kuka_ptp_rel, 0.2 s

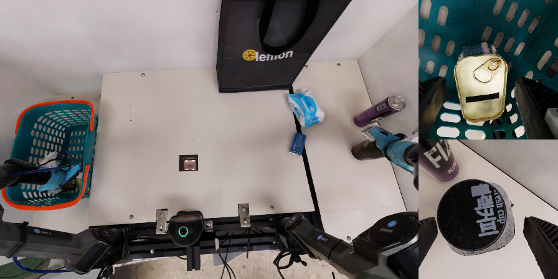R joints -54 87 -55 1 32 0, 229 -590 259, 31 -41 -86, -80 -60 0, 92. L joints 46 119 -56 -11 42 32, 204 469 63, -4 -21 -98, 40 -90 18, 73. Camera 112 -32 852, 29 -2 -96, -6 -100 0

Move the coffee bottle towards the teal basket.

R: PTP_REL {A1 -0.03, A2 1.70, A3 0.06, A4 0.08, A5 -1.75, A6 -0.12}
L: PTP_REL {A1 -0.15, A2 2.15, A3 -0.11, A4 -0.78, A5 -1.29, A6 0.27}
L: GRIP(71.9)
